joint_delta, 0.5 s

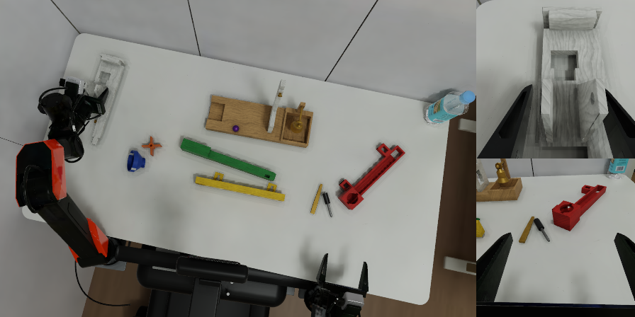R joints 0 -1 -1 1 1 2, 122 -330 106, 100 0 -6, -1 -100 -4, 94. L joints 21 116 -47 -44 -24 11, 456 459 36, 88 -3 -47, -4 -100 0, 60. Camera 163 -35 1047, 17 3 -98, 21 -98 1

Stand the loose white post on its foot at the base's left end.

L498501500498500493460
